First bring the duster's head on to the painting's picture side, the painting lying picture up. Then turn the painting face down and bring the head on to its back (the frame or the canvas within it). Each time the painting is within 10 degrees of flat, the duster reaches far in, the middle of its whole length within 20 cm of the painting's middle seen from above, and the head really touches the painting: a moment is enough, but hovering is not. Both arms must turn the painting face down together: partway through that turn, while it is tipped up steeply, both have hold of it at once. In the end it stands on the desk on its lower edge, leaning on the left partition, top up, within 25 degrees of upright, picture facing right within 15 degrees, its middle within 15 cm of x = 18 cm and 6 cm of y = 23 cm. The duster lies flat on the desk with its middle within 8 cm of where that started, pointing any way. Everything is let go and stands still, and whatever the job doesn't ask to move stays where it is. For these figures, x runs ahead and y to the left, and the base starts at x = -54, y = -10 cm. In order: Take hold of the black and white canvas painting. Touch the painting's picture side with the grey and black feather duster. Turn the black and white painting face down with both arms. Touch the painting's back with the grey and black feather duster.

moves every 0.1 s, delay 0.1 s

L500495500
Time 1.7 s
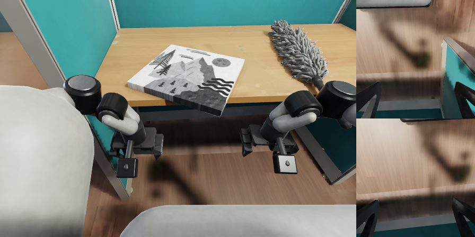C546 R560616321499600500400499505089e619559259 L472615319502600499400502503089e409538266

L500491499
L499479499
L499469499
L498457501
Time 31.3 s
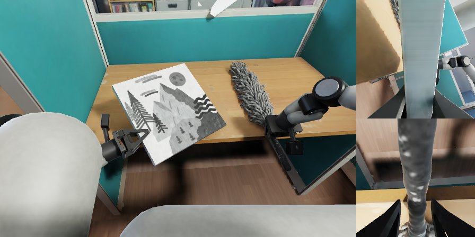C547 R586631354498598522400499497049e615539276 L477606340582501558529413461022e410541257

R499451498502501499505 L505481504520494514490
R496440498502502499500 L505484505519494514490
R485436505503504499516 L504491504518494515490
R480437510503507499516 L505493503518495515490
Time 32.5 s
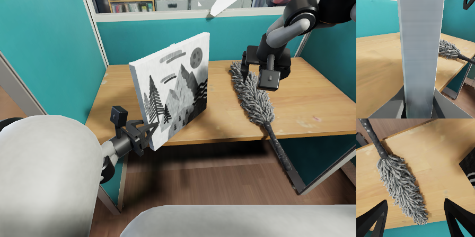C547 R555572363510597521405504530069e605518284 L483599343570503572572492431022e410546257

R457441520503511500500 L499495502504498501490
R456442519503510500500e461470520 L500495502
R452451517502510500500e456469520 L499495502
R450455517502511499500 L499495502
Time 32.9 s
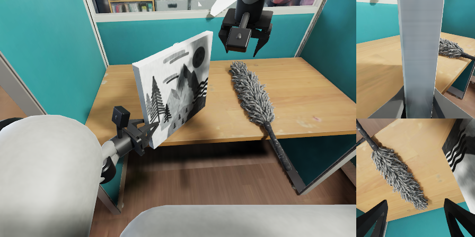C547 R540553370515597520411505545069e592511293 L483599344569502572572495431022e410547257

R441471515502510500500 L499495502
R437485514501510500500 L499495502
R439493512501508500500e440485513 L499495502
R445495511501507499500 L500496501
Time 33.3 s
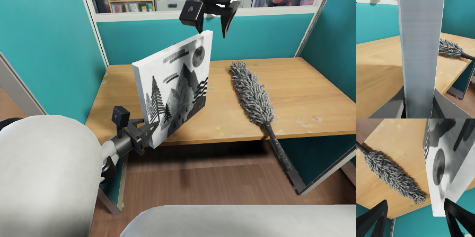C547 R521547375519597518418505557069e574505299 L483599344569502572572495431022e410547257

R458493507502505500500 L500497500
R471494504502503501500 L500498500
R487494503 L500498500
R498493504e491492496 L500498500
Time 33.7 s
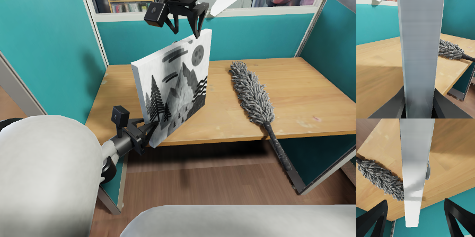C547 R506548377520596517421505561069e559504301 L483599344569501573573495431022e410547257

R500494502e494491495 L500498500
R498493501 L500497500
R495493500 L500498500
R495494500
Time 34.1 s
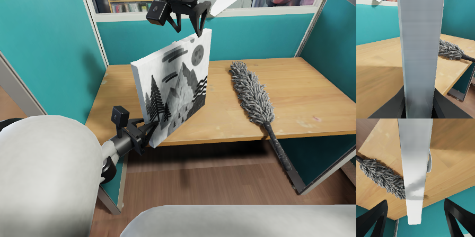C547 R508548378521596517422506563069e558502300 L483598344569501573573495431022e410547257

R495494500
R495494500
R496494500
R496494500
R496494500
R496494500
R496494500
R497496500
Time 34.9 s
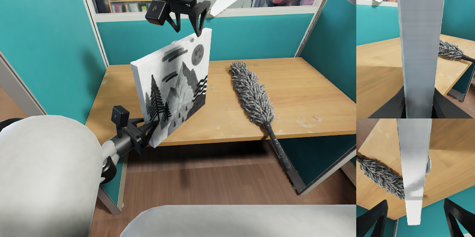C547 R508547378521596518422506563069e558502300 L483598344569501573573495432022e410547257

R498497500
R499498500
R499498501
R499498501
R499498500
hold
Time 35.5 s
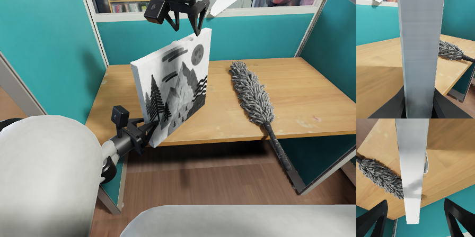C547 R507547378520596518422505562069e557502300 L483598344569501573573495432022e410547257

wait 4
R501502501
R502505501
R504512502
R506519502e497495496
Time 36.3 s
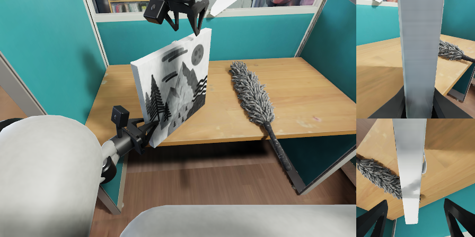C547 R507548379519596519422504562069e557502300 L483598344569501573573495432022e410547257

R508523503e496495495
R509518505
R503510503
R504511502
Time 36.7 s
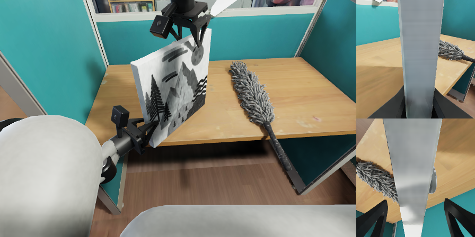C547 R509555380520596519422504562069e557502299 L483598344569501573573495432022e410547257

R503507501500501499460
R502504500500501499460e493494496
R501502500500500500460e493494496
R500497501501500500466
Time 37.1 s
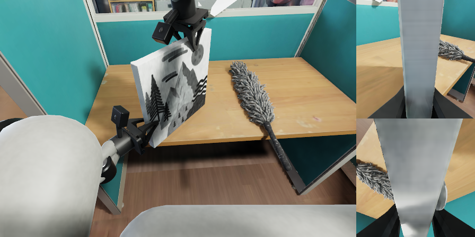C547 R510559380520596518423505563029e557502299 L483598344569500573573495432022e410547257

R499496501501500500478
R499498501500500500478
R499498501500500500479
hold
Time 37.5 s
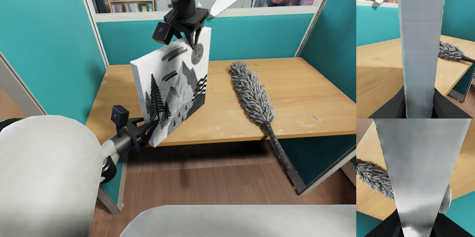C547 R510559380521596518423505563022e556501299 L483598344568500573573495432022e410547257

R501498499502500502490 L499501500502500503490
R502498497504499504490 L498500501503500505490
R505498494507499510490 L495500503507499510490
R508498493510498513490 L492499504510498513490
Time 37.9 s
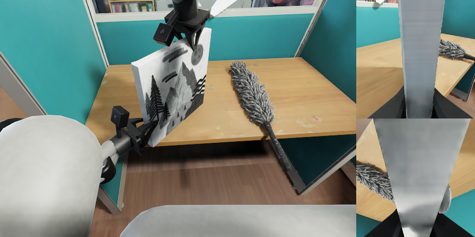C547 R510559379516596522422499562022e560500297 L482598344568501574574500432022e410547257

R511500491512498517490 L491500505512498516490
R512501491514498518490 L489499505513498518490
R513503491514499519490 L489498506514498519490
R513504492515499519490 L489498506514498519490
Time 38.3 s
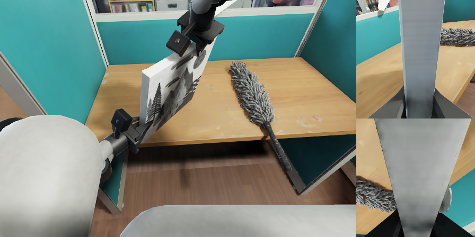C547 R514562375490591540424467556022e577496288 L477598346564503577572532438021e410546257

R512508493515498519490 L489498507514498519490
R511510493515498519490 L488499507514497519490
R510516493514498519490 L489502504514497519490
R509526491512497518490 L491513497512496519490e495532470
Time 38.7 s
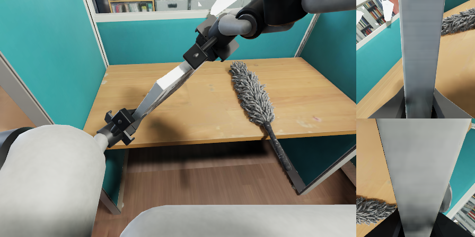C547 R518563373468575557435439544022e589497282 L473594351562502579563559449022e409547255

R508532490511497517490 L491518493513496521490e500537466
R505530491512497517490 L490517494515496522490e504537466
R503532493512496518490e519538509 L489516496515496523490e506533470
R502533495512497518490e518546512 L489513499512496519490
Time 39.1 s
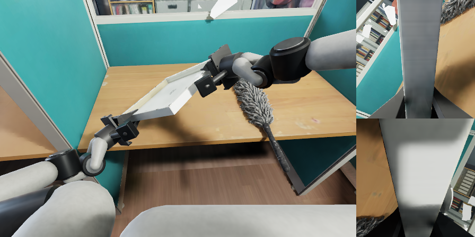C546 R517580374446550568454415526022e594513287 L465602355557501582543585469022e406563250

R501533498513498519490 L488509503512497519490
R498529501514498519490 L486504506513496519490e508520486
R494526504513497517490 L487503506513496517490e510523485
R494524504512498515490e518587493 L488502506511496515490
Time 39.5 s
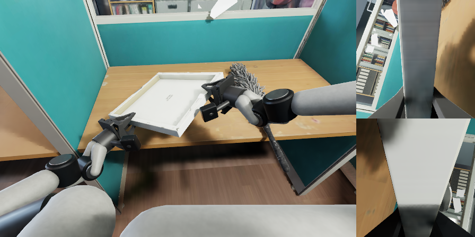C546 R517591375435520573477403506022e599534290 L462603357554499584520597488022e408571244

R499524501507500511490 L492504503507498511490
R501523495502500508490 L495504502504499507490e509517491
R499509498501499503490 L496501502503499503490e509516490
R499501499 L496499502
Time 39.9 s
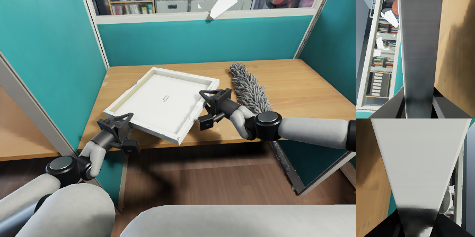C546 R516598375433508574488401499022e602555289 L460606357553500585509599494022e410576242

R499499498 L496499502
R499499499 L496498502
R499498499 L496498502
R499499499 L496499502
R499499499 L496499502
R499499499 L496498502
R499499499 L496498502
R499498499 L496498502
R499498499 L496498502
R499499499 L496499502
R499498499 L496499502
R499498499 L496498502
R499499499 L496498502
R499499499 L496498502
R499498499 L496499502
R499498499 L496499502
R499498499 L496498502
R499498499 L496498502
R499498499 L496499502
R499499499 L496498502
L496498502
L496499502
L496499502
R499499499500500500539 L496499502
R499499499500500500539 L496498502
R499499500500500500532 L496498502
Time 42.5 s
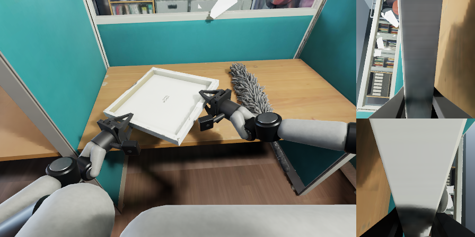C546 R516598375432507573488401499048e602556288 L459606357552501585509599494021e411577241

R501500501500501500512 L499497501
L499497501
L499497501
L499496501
L499497501
L500496501
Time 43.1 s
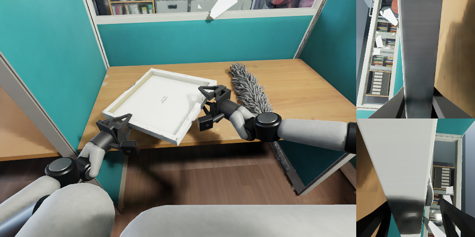C546 R516598375432507573488401499059e603556288 L459607357552501585509599494021e411577241

R505500497 L499496501
R508500493 L500496501
R518499484499500498500 L500496501e510515490
R527499478499499496500e522492474 L500496501e514520488
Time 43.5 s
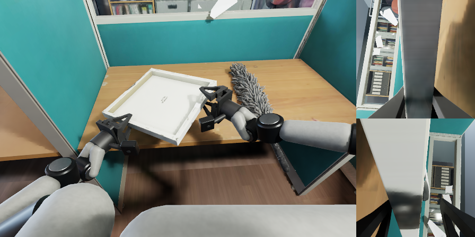C546 R517597373432507573488401499059e604554286 L459606357552501585509599494021e412578240

R536501477497497490500e525481469 L498502497500497500490
R542508477494497485500 L496507494500496501490
R544508481493495479500 L494517485499492503490e521520471
R542502488493493476500 L491523479499488505490e530526461
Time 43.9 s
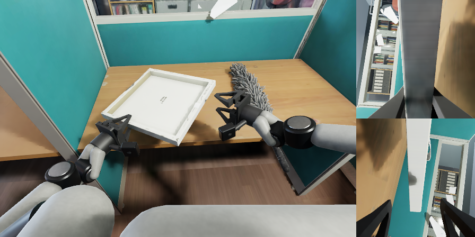C546 R531598364431521569474403503059e612546276 L458607356549500587507600495021e417584235

R542499493493493474500e509463479 L488533472498484504490
R541501492493493474500e507469481 L487538469498483505490
R541508491492493474500 L488533474499486505490e535517467
R541513491491493474500 L493528479500489503490e537518474
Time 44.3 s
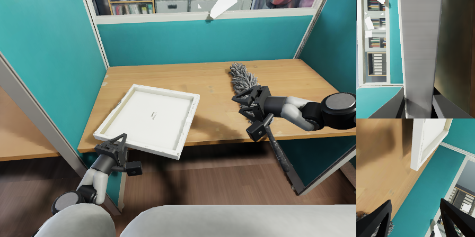C546 R547600358438555556438422508059e616531269 L453623344528506596499600494021e428592220

R543511498493494473500 L496523489500494501490
R543512500493494473500 L497520496500497500490
R541516499492493474500 L497514501e515510502
R540517500492493474500 L498507504e518512503
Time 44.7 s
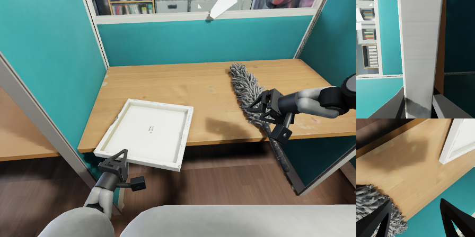C546 R564606357459580543413451508059e615527268 L452634340523509597499600491022e437597215

R536517500493493475500 L500504502
R536516500493492475500 L499502502
R533515500493493477500
R529512502494494480500 L501498502e514507499
